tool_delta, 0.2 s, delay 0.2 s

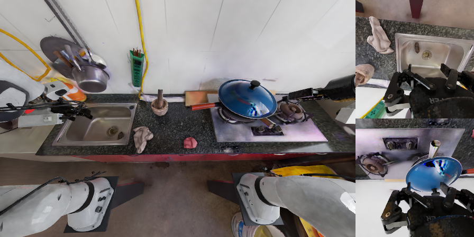R 505 325 289, -1 89 46, -100 -1 -2, 88. L -512 480 272, 1 100 8, -99 2 -12, 87. Camera 714, 1 87 50, 100 -1 0

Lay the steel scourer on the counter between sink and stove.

L497498564500517496495
